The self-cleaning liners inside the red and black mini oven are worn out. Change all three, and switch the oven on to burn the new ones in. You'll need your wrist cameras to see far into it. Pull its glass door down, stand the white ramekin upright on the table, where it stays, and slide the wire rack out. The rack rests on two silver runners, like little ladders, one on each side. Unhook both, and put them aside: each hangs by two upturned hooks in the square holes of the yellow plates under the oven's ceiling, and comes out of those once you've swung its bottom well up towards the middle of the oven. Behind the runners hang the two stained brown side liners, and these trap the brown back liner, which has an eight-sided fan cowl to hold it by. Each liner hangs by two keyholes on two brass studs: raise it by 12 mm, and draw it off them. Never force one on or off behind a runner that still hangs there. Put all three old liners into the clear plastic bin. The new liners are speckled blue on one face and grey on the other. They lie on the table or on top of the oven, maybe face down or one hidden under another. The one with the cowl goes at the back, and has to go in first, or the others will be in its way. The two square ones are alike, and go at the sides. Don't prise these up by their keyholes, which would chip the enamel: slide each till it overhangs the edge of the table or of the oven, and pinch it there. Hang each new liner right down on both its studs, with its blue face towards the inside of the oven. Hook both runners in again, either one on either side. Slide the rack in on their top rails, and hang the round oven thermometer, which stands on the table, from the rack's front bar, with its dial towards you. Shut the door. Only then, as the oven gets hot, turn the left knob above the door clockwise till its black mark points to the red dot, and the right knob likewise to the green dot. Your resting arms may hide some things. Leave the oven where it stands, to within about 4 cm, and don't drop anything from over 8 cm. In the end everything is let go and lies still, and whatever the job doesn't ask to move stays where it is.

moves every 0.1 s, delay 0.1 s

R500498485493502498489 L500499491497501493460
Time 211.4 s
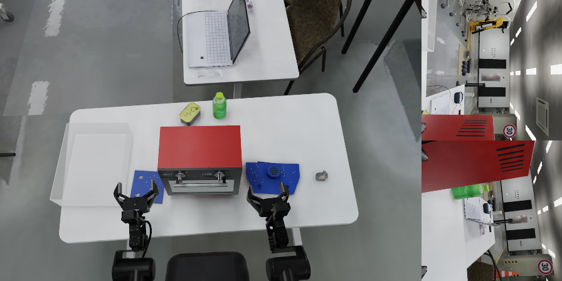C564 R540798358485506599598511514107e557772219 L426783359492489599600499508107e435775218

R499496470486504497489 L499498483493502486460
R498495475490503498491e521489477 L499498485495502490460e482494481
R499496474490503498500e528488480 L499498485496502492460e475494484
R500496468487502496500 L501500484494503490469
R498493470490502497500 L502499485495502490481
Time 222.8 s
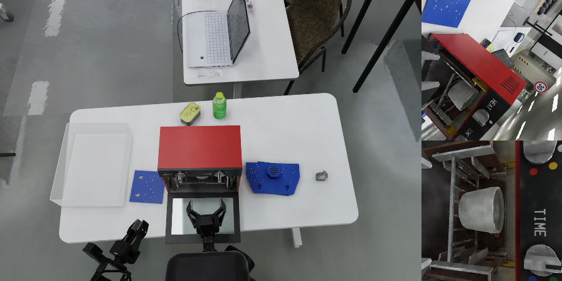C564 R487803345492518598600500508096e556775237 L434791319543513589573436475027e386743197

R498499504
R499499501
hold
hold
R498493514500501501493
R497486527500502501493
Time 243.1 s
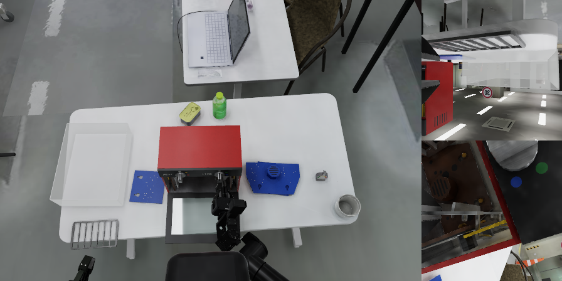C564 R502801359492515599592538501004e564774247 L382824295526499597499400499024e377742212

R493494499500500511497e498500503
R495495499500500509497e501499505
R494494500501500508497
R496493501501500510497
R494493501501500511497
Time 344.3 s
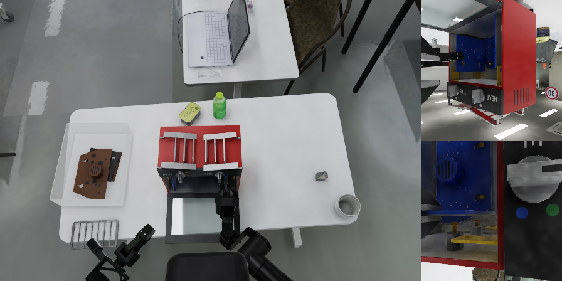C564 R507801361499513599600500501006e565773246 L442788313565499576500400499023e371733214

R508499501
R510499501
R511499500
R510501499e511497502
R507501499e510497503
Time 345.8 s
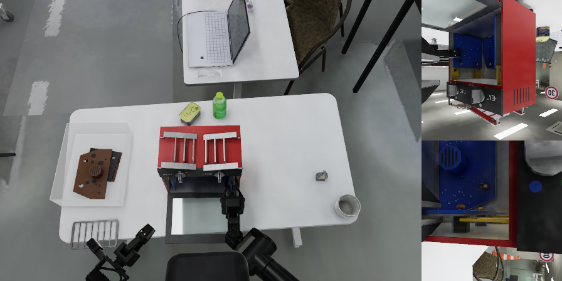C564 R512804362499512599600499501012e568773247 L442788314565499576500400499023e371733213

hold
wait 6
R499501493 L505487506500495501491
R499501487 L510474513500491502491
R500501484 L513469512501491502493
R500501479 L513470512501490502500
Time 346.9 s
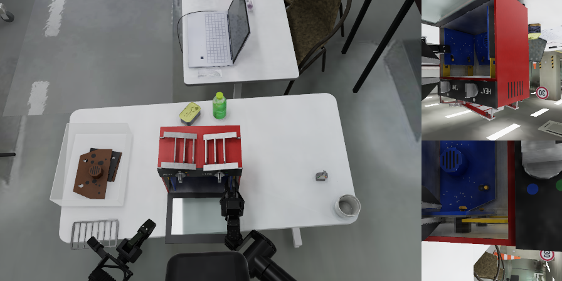C564 R511804358499512599600500501011e569772245 L444781318557501582503400499015e373734211

R499499475 L513469513500489502500
R499500476 L513471511500491501500
R501498475500499504513 L514472514501492501500
R503495473500497508513 L516473517501490502500
R504496473499495513510 L519473521502490501500e534542498
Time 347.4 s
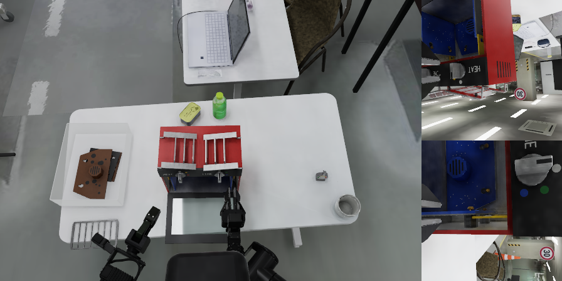C564 R511801347497512599600506502020e574771238 L450768326541504591510400500014e381744207

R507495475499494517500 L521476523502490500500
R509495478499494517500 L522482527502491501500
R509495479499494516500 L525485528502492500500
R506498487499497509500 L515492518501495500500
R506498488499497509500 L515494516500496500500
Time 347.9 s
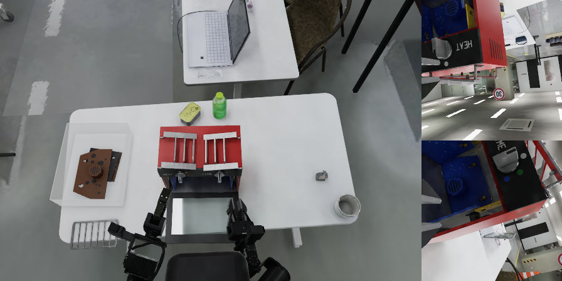C564 R514799337484512598594533511023e582767229 L459760337527502596512401499014e399763212

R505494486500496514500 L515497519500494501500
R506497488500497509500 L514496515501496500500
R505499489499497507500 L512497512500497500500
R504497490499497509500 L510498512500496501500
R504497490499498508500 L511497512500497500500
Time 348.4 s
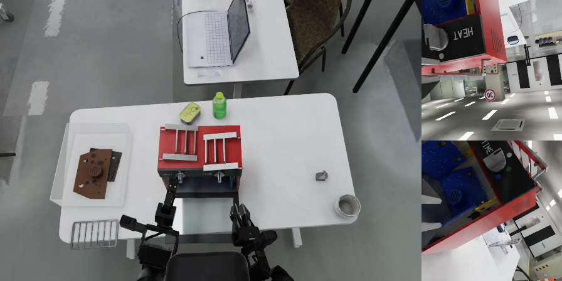C564 R516797332476510597584551516023e586764226 L465759345519502598515401500014e410770218

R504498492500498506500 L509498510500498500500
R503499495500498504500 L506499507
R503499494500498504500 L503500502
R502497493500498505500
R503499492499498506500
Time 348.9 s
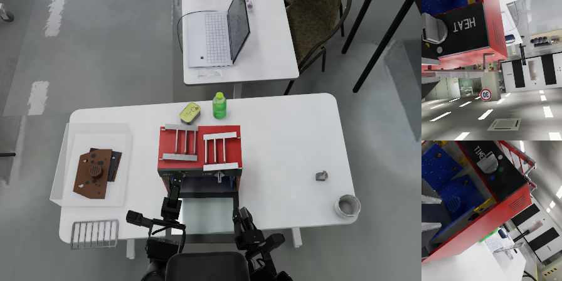C564 R517795329472507596578560518023e588762224 L467758348518502598515401499014e415773222

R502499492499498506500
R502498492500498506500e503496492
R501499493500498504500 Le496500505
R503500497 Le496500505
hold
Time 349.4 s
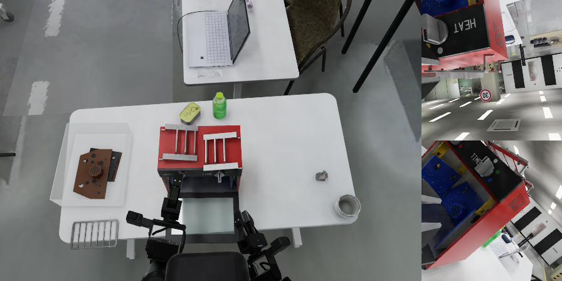C564 R518795326468506595572566520023e590760222 L467758348518502598515401500014e415773222

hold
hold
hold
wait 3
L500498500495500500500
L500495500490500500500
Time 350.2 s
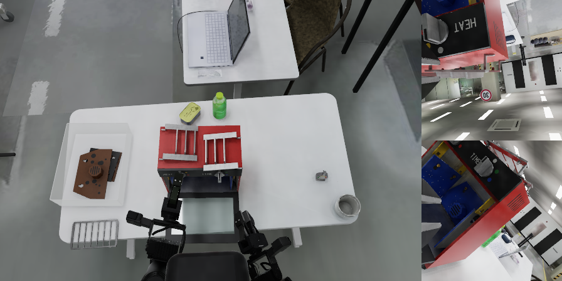C564 R518795326468506595572566520023e590760222 L467759347518507598515401504014e414773224

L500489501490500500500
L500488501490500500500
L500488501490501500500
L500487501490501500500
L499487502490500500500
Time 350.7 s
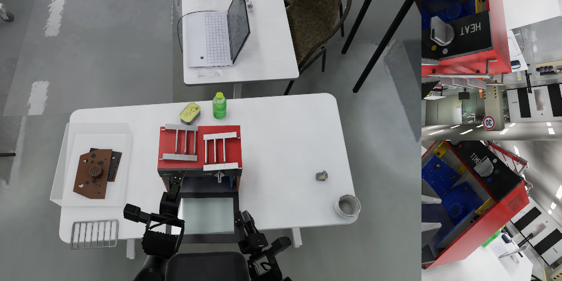C564 R518795326468506595572566520023e590760222 L467756347519528594516404525014e415774230

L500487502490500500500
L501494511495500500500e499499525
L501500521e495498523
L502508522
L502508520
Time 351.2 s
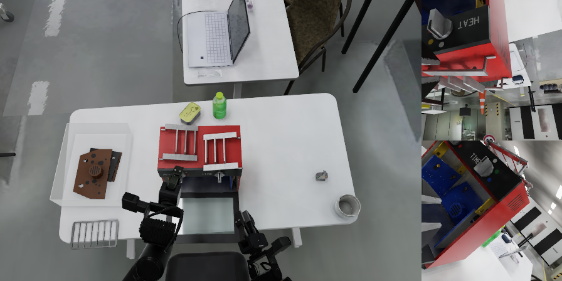C564 R518795326468506595572566520023e590760222 L467755352519536591515407534014e416774240

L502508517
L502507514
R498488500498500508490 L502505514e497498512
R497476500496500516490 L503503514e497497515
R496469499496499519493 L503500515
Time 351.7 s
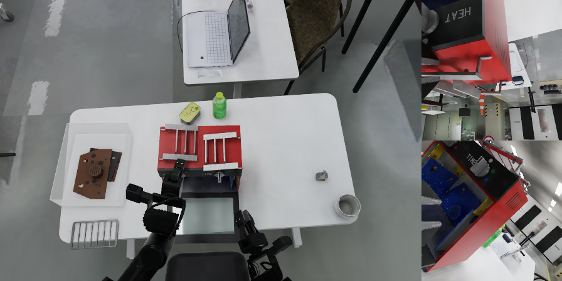C564 R518790327468506595564574517016e592759221 L468759360519536591515407534014e417774245

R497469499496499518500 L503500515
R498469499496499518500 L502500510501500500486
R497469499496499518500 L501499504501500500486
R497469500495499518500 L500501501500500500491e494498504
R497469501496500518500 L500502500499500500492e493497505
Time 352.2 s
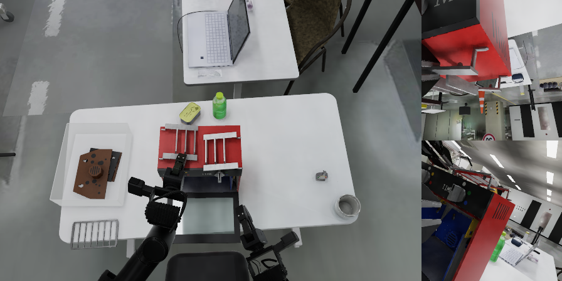C564 R516777326465504594539592510014e595756221 L469758364519535592515407532009e417773249

R494470504497500516500 L500502500499500500492
R492474507497501514500 L500502500
R490476512498503511500e481515499 L500499499505500500492
R488479515499504509500e473520501 L499496497510500500492
R486483519500505507500 L498497495511500500493
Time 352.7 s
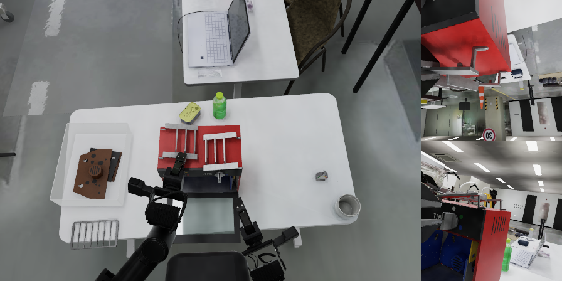C564 R512764330468503595515599502014e590760222 L469756364519528594515404525007e415773248

R483485522500506504500 L498496495510500499494
R481490523501506501500 L499496495510500499495
R482491522501506500500 L499496496509500500500
R484494519501505500500 L499498497507500500500
R489495511 L498496498504500500497
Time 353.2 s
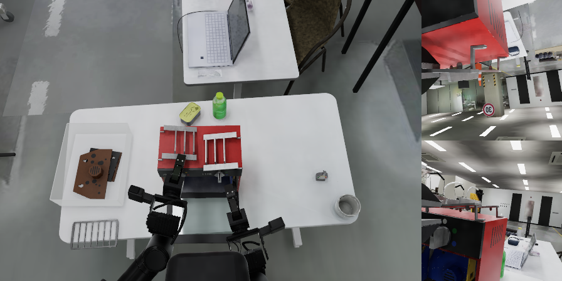C564 R505760339478502597514599501014e575769226 L469754362519512597515402509004e413773243

R491497509500502500500 L499497498503500500497
R492497509 L499495499504500499497
R491496509501502500500 L499495499505500499497
R493497508 L499496499504500500497
R493498507500502500500 L499497499503500500497
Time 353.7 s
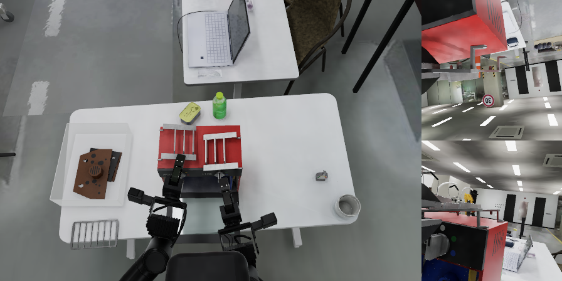C564 R502759343481502598514599501014e567772229 L469754362519507598515401504004e412773241

R494497507 L499496499503500500497
R493497507500502500500e495503516 L499496499503500500497
R494498507e497503517 L499496499504499500497
R494497504 L499497499
R498498502 L500498499
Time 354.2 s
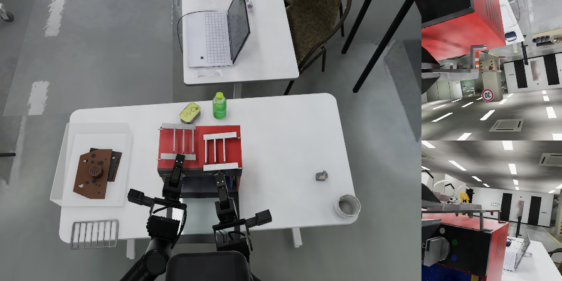C564 R500759346484502599515599500014e564774233 L468753361519503598516401500004e412773240

R498499500 L500496500
R498499500 L499496500
R498499500 L500496500
R498499501 L500497500
hold
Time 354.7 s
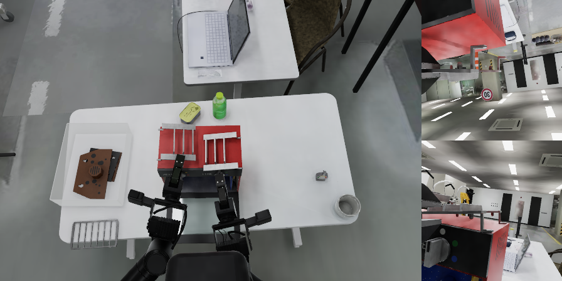C564 R499759346484502599515599500014e564774234 L468753361519502598515401499004e411772239

hold
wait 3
L495500485502503500497
L491500471505506500497
L488505464504507500497
L493507476501504500497
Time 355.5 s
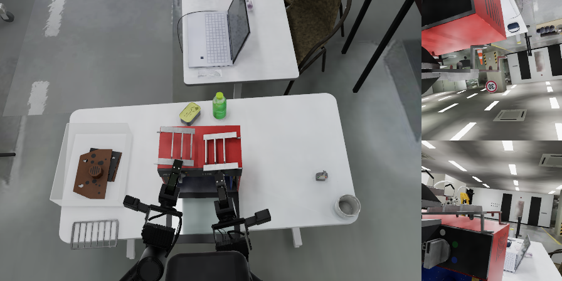C564 R499759346484502599515599500014e564774234 L466751353525495597515401491004e404769233

L493506476502504501497
L491503470505506500497
L488506464504507500497
L491507476501504501497
L492508476501504501497
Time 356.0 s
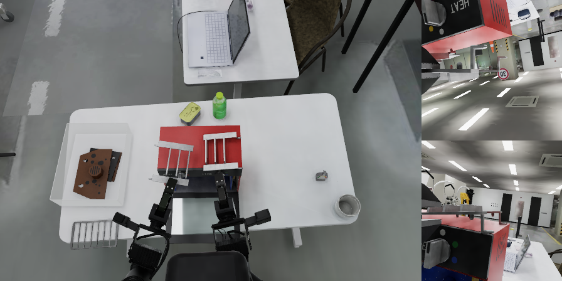C564 R499759346484502599515599500014e564774234 L463752339534489593514402483004e391760221

L491506470504505500497e479476477
L489510465503506501497e477471475
L491520468501505501497
L493527471499504501497
L494530475497503501497
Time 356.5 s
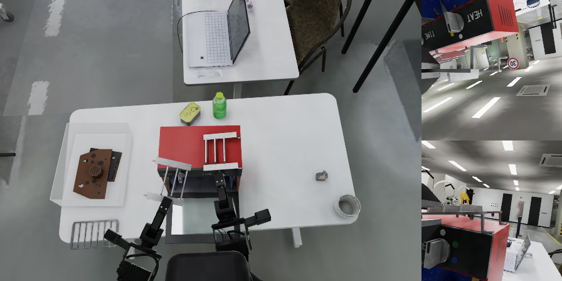C564 R499759346484502599515599500014e564774234 L459757324542482589512404475004e383750212

L495532478497502502497
L497535481496501502497
L498538481495501501497
L499524488497500501497
L504526495497501501497
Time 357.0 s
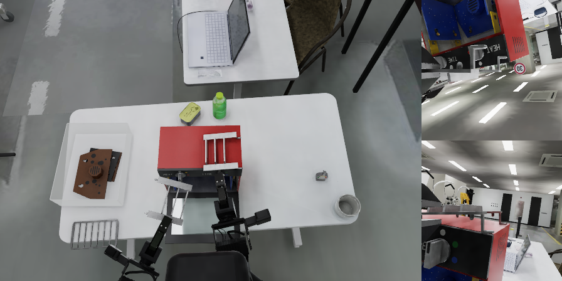C564 R499759346484502599515599500014e564774234 L459770315545487588513403479004e382747208

L509531497496502501497
L509533498496501501497
L513529504496501501497
L518530509496502501497
L519530512496502501497
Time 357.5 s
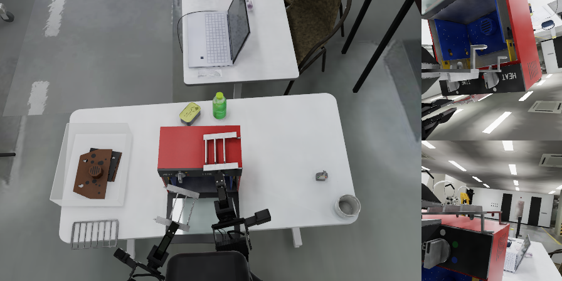C564 R499759346484502599515599500014e564774234 L465785316548494587514402485004e388752209

L512519509
L512511516498498501497
L517511524497495501497
L518509525497494500497
L516503528498492500497
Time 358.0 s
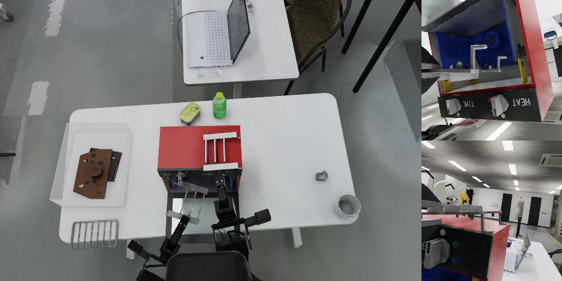C564 R499759346484502599515599500014e564774234 L472793325544499590516402491004e398762213

L514499532498490501497
L516495535498489500497
L510496522499493500497e530514505
L508496523499495500497e525511508
L504499531498494502497
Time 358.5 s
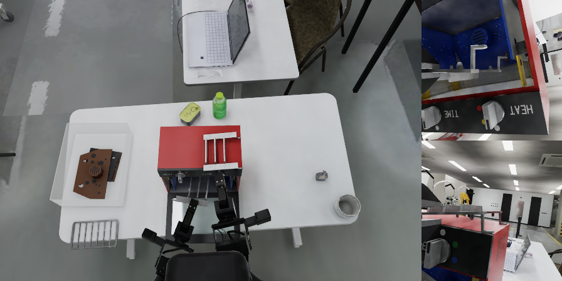C564 R499759346484502599515599500014e564774234 L477792339531503595519402496004e413771219

L506494535500493502497
L503494525500495501497
L502497519500497501497
L501499519500498502497
L501498519e502502520
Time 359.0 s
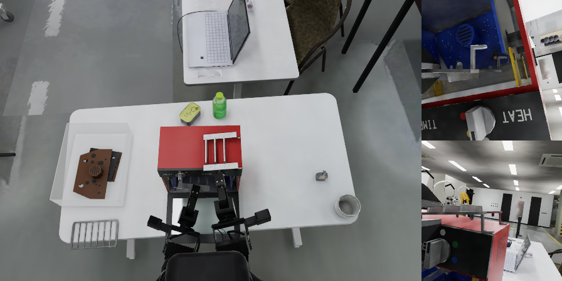C564 R499759346484502599515599500014e564774234 L478790351524503597522403498004e420775226

L500498516499498501497e499501519
L501499512
L502499509500499501497
L501500508
L501500508500499501497
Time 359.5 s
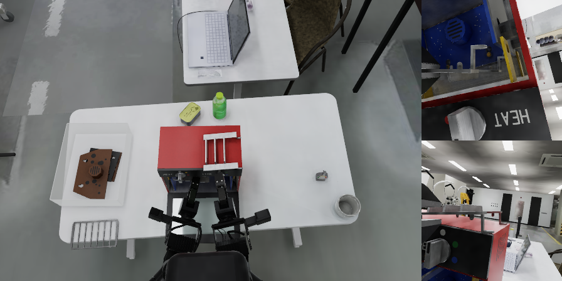C564 R499759346484502599515599500014e564774234 L478788357522504598524403498004e421775233

L500500508e498500512
L500500508e496499513
L501501505499500501497
L501502502
hold
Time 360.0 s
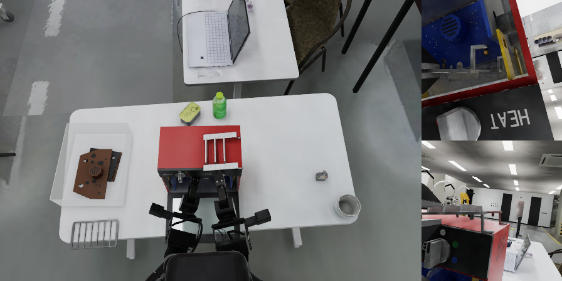C564 R499759346484502599515599500014e564774234 L478788360521504598525403499004e421775237

hold
hold
hold
hold
hold
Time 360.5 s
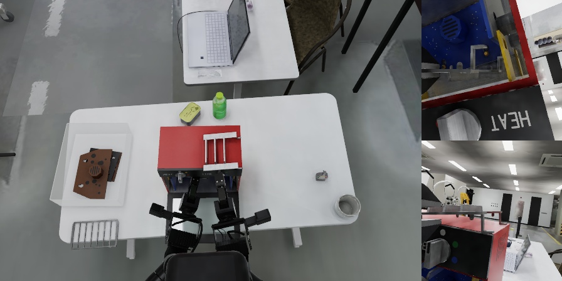C564 R499759346484502599515599500014e564774234 L478788360521505598525403499004e420775237

hold
L497499500
L494499501
L492498501
L493499501
L493499500
L492500500500500501497
L492499500e489497504
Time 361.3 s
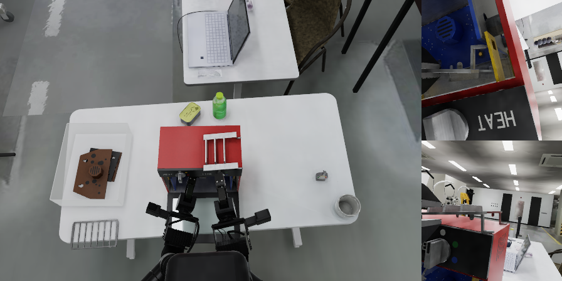C564 R499759346484502599515599500014e564774234 L475788360521505598526403499004e418775237

L493500499500500502497e489497504
L494498500501500503497
L495498500
L496502500500500506497
L497505500500500511497
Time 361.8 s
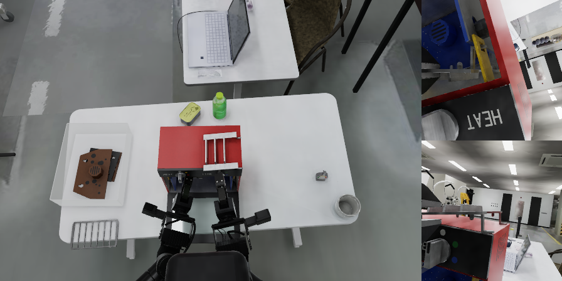C564 R499759346484502599515599500014e564774234 L472788360520506598531405499004e414774238

L498505500501500511497
L499506500501501511497
L498507500500500512497
L498506501500500510497
L498506501500501510497
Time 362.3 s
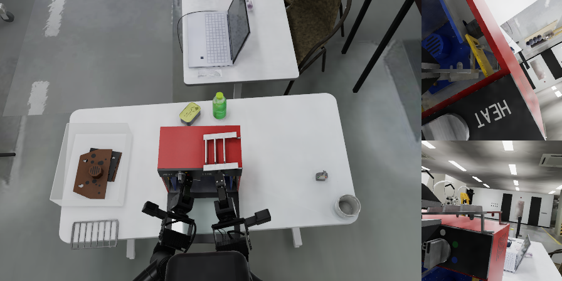C564 R499759346484502599515599500014e564774234 L471790360518509598548412500004e412773239

L497507500500500512497
L497505500501500510497
L498506500501501510497
L496507501500500512497
L497505501500500510497
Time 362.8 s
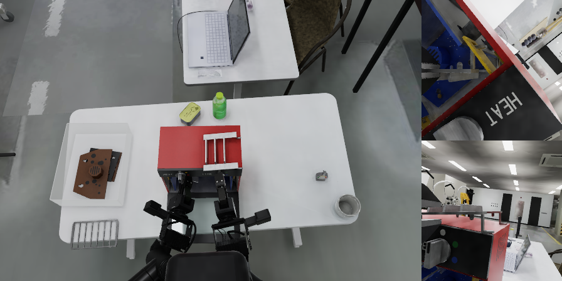C564 R499759346484502599515599500014e564774234 L469794360516514598566424500004e410772241

L497504500500500509497
L496506500501500511497
L496505501501500509497
L496505501500500509497
L495506500500500511497
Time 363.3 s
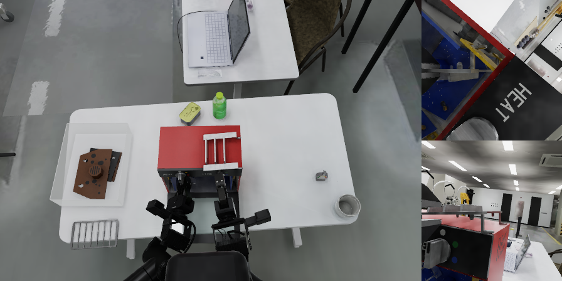C564 R499759346484502599515599500014e564774234 L468796360513516598577436500004e408771243

L495505500500501509497
L495505500500501509497
L495505501501500511497e498499500
L496504501501500509497e500500500
L495505500500499509497
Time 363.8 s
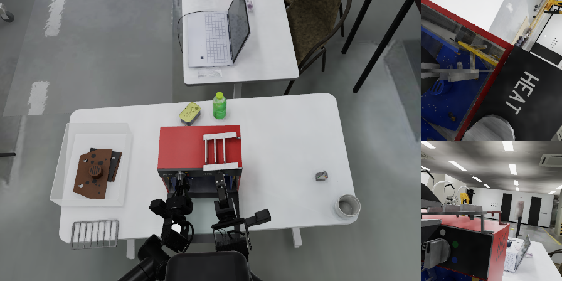C564 R499759346484502599515599500014e564774234 L466798360511518598587451499004e406770244

L494506500500499511497
L495506500500500510497
L494505501500500510497
L494505501500500512497
L493505501501500512497
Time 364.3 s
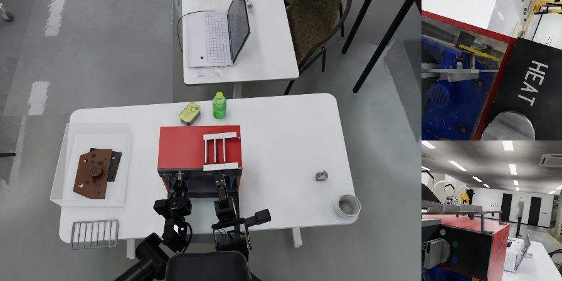C564 R499759346484502599515599500014e564774234 L463801360507520598595468500004e405769246

L495503501501500508497
L495504500500500508497
L494504500500500511497
L493504500500500512497
L496503500500500508497
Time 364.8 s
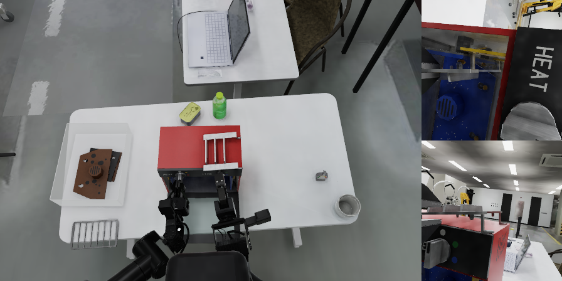C564 R499759346484502599515599500014e564774234 L461803360503521598599484500004e403768247

L498502500500500503514
L499501500500501500508
L499501500500500500505
hold
hold
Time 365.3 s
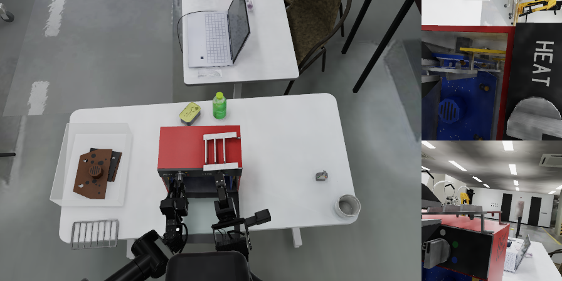C564 R499759346484502599515599500014e563774234 L460803360502521598599488500012e402768247

hold
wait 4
R499500510 L500500490
R499500521 L499500481
R500498523 L499500469
R500497519 L498498463
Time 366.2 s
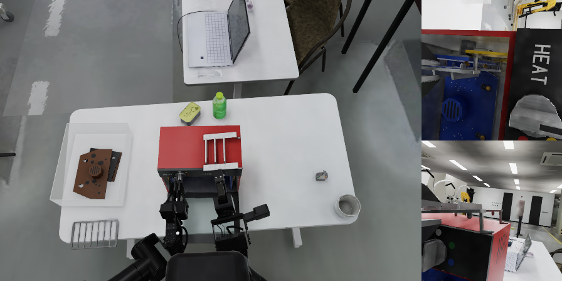C564 R498759352484502599515599500014e563774238 L460803354502521598599489500012e400767244

R499499511e504499518 L499499473
R500499505501500500485e507498515 L490499476498501494514
R500499501501500500485 L482497473498501488514
R501500501500500500493 L483500477498501491510
L481501478498501489500
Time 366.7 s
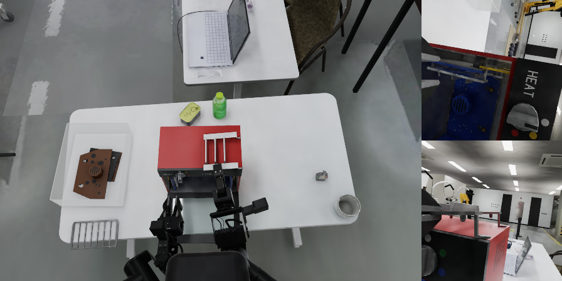C564 R498758355484502599514599501004e563774243 L456802340506522597597478499025e393763235

Re506498508 L476498477498502485500
Re507498509 L480501481498501490500
L480501481498501490500e487487481
L476499478498501485500e484484480
L475503479497500489500
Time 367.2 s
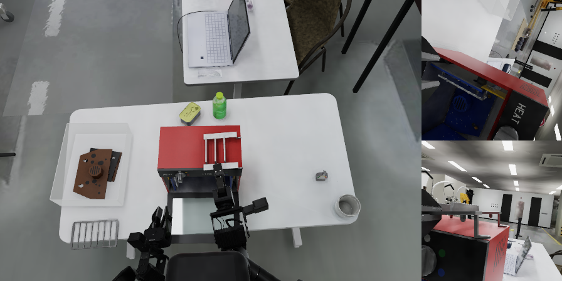C564 R498758355484502599514599501004e565774245 L448801332513521597590457497025e386757228

R503493490502499500497 L476504481497500490500
R506486480503497500497e524494495 L473504482497500488500
R506487479503497499497e524494494 L475506484497500491500
R507493475505494498497 L477507487497500493500
R509497467507491499497 L475508489497499492500
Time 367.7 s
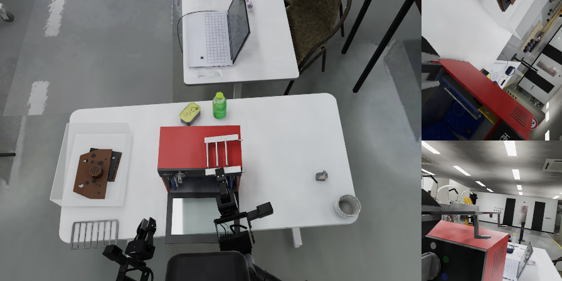C564 R500753347478496598514599507004e573771242 L435804322518522596579439500025e378748222

R511501462507491498497 L472509488497499492500
R508503475504495498497 L482506491498499495500
R507505476503494499497 L479508492497499495500
R508502470505492499497 L472510491496499492500
R510505464505492498497 L466512488496499493500
